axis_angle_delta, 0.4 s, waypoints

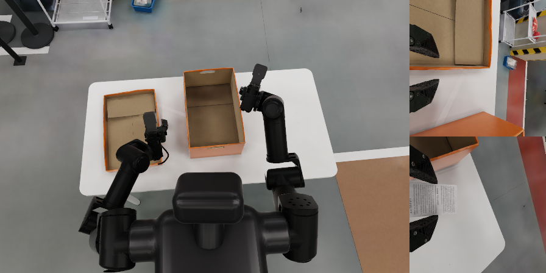R 598 -240 171, 56 -26 -79, -42 -91 0, 56. L 526 211 69, 76 8 -64, 10 -99 0, 39. Camera -6 9 1218, 36 -2 -93, -5 -100 0

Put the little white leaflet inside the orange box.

right position: -0.1 12.7 0.9; rotation: 0.02 -0.02 1.00 10.4; gripper: 4.5
left position: 0.0 0.0 0.0; gripper: 4.0
